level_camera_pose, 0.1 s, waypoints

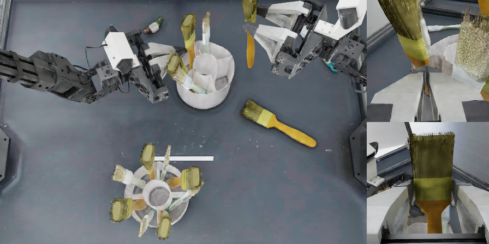R 126 573 353, -88 6 47, 47 22 86, 37. L -10 712 352, 90 12 42, 42 -1 -91, 0. Camera 822, 0 96 28, 100 0 0
R531643338412506547547522586037 L498678338590512542542499409000

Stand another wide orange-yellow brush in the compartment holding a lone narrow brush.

R525641342411492544542519589000 L495685336589519541541500409000
